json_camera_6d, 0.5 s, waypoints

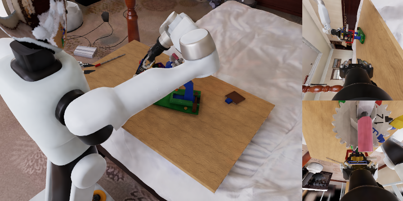R -52 -161 1196, -58 48 66, -23 68 -70, 88. L -311 -173 1324, 96 -11 24, -6 80 60, 30. Camera 1003, 0 -72 -70
{"right": {"position": [-0.052, -0.161, 1.196], "rotation": [0.781, 0.555, 0.288, -0.227, 0.681, -0.696], "gripper": 0.088}, "left": {"position": [-0.311, -0.173, 1.324], "rotation": [0.257, 0.591, -0.764, -0.063, 0.799, 0.598], "gripper": 0.030}}

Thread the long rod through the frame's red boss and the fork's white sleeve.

{"right": {"position": [-0.053, -0.161, 1.196], "rotation": [0.780, 0.555, 0.288, -0.229, 0.682, -0.695], "gripper": 0.047}, "left": {"position": [-0.332, -0.177, 1.349], "rotation": [0.411, 0.265, -0.872, 0.044, 0.950, 0.309], "gripper": 0.030}}
